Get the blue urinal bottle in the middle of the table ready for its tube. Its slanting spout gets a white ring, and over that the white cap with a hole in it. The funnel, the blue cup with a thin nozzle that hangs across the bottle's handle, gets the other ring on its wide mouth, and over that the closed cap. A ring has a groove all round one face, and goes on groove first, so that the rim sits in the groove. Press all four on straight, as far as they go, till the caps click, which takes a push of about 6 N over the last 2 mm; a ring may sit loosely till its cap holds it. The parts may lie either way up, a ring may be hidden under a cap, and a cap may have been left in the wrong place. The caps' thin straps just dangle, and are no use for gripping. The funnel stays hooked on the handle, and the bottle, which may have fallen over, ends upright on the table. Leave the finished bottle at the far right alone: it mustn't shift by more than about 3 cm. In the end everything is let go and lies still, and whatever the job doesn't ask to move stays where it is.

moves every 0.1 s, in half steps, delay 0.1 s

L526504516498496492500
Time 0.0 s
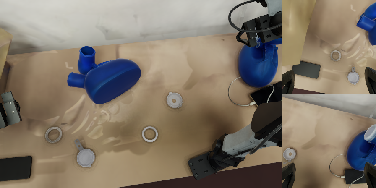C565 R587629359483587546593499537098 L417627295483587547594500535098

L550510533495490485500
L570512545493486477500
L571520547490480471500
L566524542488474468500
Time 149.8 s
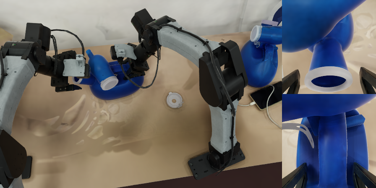C565 R488680354439577481472501596065 L452671343545586524503526403084

R492482506504500507500 L452456486
R493484504504500507500 L461460486
R495484503503500505500 L485458467510504488500
R495484503503500505500 L515460445516506478500
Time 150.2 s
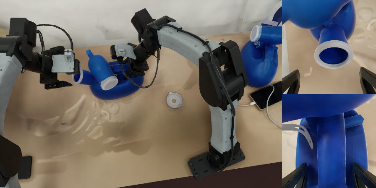C565 R488680354439577482473501596065 L444666343543586526507526404084

R506458504 L540446433526506467500
R519430506 L555418445543506460500
R517430507 L545420477542504467500
R539430510505504502500 L543434487538502469500
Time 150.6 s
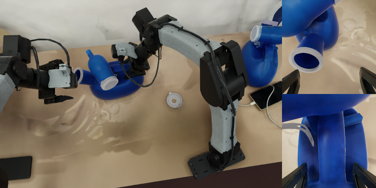C565 R490678355439577481474503597065 L448664330554579528509528404084

R560442503504508495500 L542446490536502468500
R577452501504510491500 L543456474531502468500
R588472496503514485506 L547444469535502467500
R593494489503518480506 L548434471538502465500
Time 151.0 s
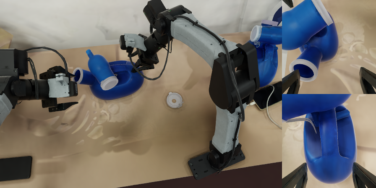C565 R498669357439578486481502598066 L453662325563569537514537408084

R590510483502518477500 L548434471536502466500
R585524481502520477500 L550434470536504466505
R579532482503524476500 L552436469538504465505
R571536484504524478500 L551438467536504466500
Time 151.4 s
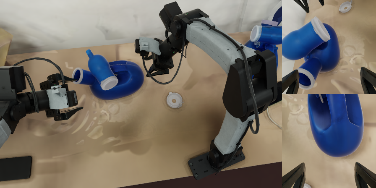C565 R512672352447584490492506599070 L457658320570554546522545413087

R563540486507526478507 L548436467536504466500
R557544489510526479507 L548432467537504468500
R556550487510526479500 L547434465537504468500
R554550488511526478500 L548432462537504468500
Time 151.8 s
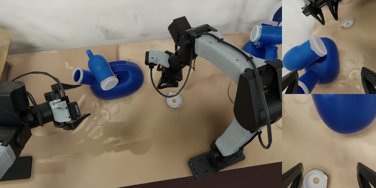C565 R523681346456590494505509599077 L463655313576539552530550419088

R553550489512528480500 L544432462537504468500
R553550489512528480500 L543430460539504467500
R554546488512528480507 L540430459539502467500
R552538492513526482507 L538430460538502469500
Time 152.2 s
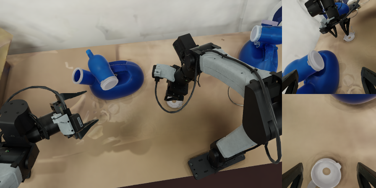C565 R532691338466594499518508598078 L469651307581522555537554424088

R547530496512522485500 L532430466536500473500
R540522500512518487500 L522432473535498476500
R529514508511514490500 L514442479528496481500
R515504512510508493500 L513448478527496482500
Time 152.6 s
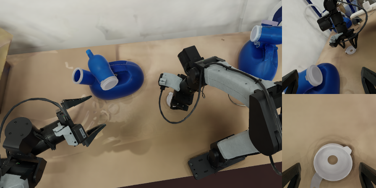C565 R539697334474596503529505595083 L474647303583507555542556429088

R507496519509504495500 L514452475525496483500
R503494519508502498500 L513456473525496483500
R501494515508500498500 L510456475523496484500
R501494515506500499500 L508456476523496484500
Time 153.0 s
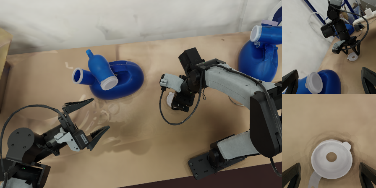C565 R541698334475597505532503595083 L477645300584499555545557432088

R502494513506500499500 L508460476521496485500
R501494511 L508462476520496486500
R501494511 L507466478518496486500
R499496507 L503470483515496490500
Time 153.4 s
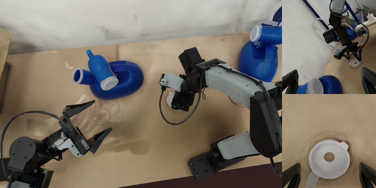C565 R541697335476597507532501595083 L479643297583492555549558435088

R498496505 L498474487513496491500
R498496505 L497480490510496493500
R497496504 L497482490511498495500
R497496504 L497486490509498495500
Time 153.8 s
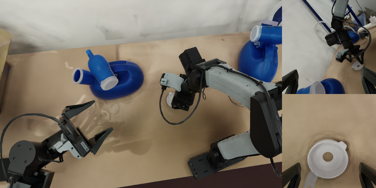C565 R541697335476597507532501595083 L479641297583488555550559437088

R497496504 L500488491507498496500
R499498503 L498490492505498497500
L499490494
L498490496
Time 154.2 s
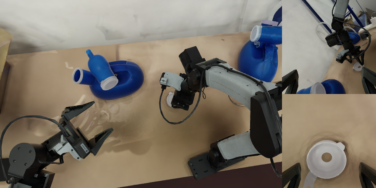C565 R541697336476597508532500595083 L479640296582487556551560438088

L499492498
L501496497
hold
hold
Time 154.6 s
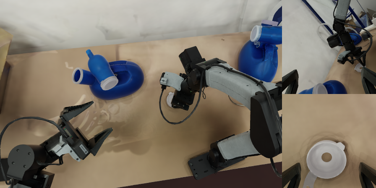C565 R541697336476597508532500595083 L479639296582485556552561440088

hold
L501504502
L501504502
R496510497 L501504502
R491518496 L501504502
R490528494
R492538488
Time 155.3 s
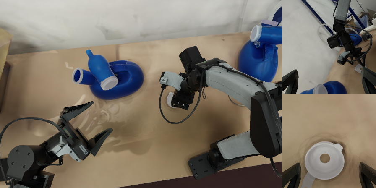C565 R540697337475596510532499595083 L479639296582485556552561440088

R495544485
R495544487495502498500
R496536488
R496532488
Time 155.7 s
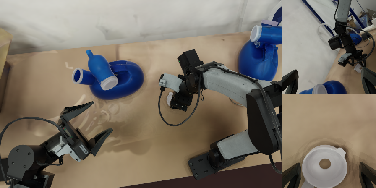C565 R540701337475596510532498595083 L479639296582485556552560440088

R498526487
R498524487494502496500
R499520485494502496500
R501520484494502496500
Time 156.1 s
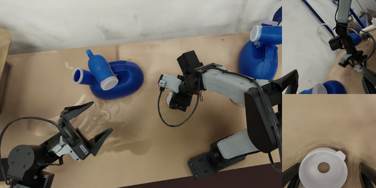C565 R539702337475596511532498595083 L479639296582485556552560439088

R501518484494502496460
R503518483494502496460
R502516486494502496460
R502516486494500496460
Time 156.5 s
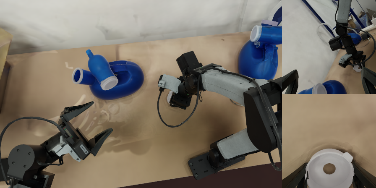C565 R539703337475596511532498595062 L479639296582485556552560439088

R502516486494500496460
R502516486495500498460
R502516486495500498490
R502516486495500498490
R502516486495500498490
R502516486495500498490
R502506486495500498490
R502498486495500498490
R503462487495500498490
R503426487495500498490
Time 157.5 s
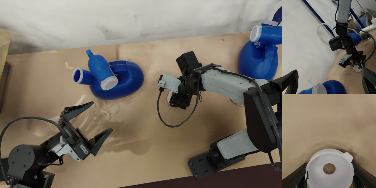C565 R539703337475596511533498594062 L479639296582486556552560439088

R501426493
R497442499
R501474493
R503488487495500498490
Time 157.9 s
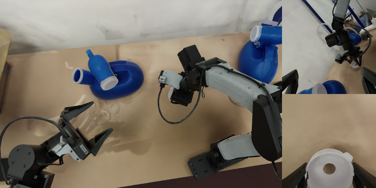C565 R539695337475596511533498595062 L479639296582486556552560439088

R500488496
R498486501
R497486504
R496488506
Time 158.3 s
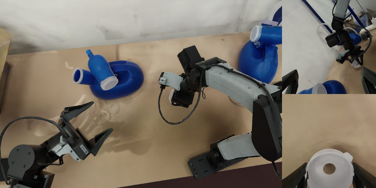C565 R540695335476597508533500595062 L479639296582486556552560439088

R497492504
R497494504
R499496503
hold
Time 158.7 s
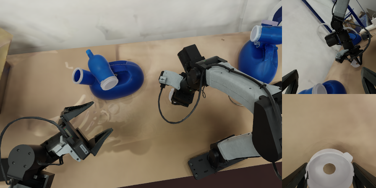C565 R539693335476597509533500595062 L479639296582485556552560439088

hold
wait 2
R480480488495500512490
R460462473489502522490
R447448466485502528490
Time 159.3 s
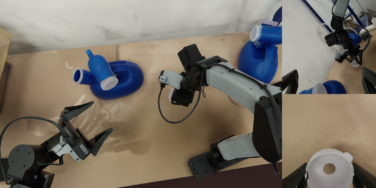C565 R539692335474596508533501594062 L479639296582485556552560439088

R438444458481502534490
R435444452476504537490
R439448450475504535490
R435444452473504536490
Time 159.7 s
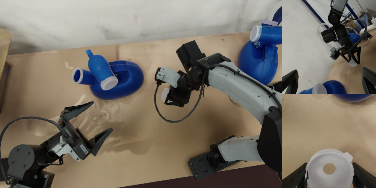C565 R530683330460592503532511594062 L479639296582485556552560439088

R434440450474504538490
R436442454476504537490
R435438452474504538490
R433436456474506538490
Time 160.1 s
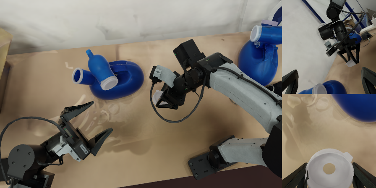C565 R521675324445584495530525592062 L479639296582485556552560439088

R434438459476506537490
R433436460477506539490
R430432464478504540490
R434434466478504540490
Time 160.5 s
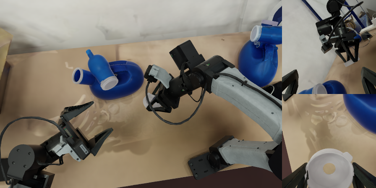C565 R512666317432573489527539588062 L479639296582485556552560439088

R432434467478504540490
R431434466478504540490
R435440466479504538490
R435442466477504539490
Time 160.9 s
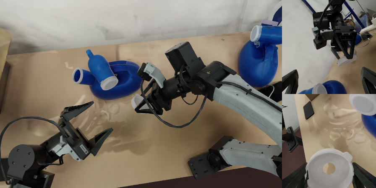C565 R502655311420558484520551584062 L479639296582485556552560439088

R435442470477506539490
R437442474481504537490
R452454486486504530490
R458456492489504526490
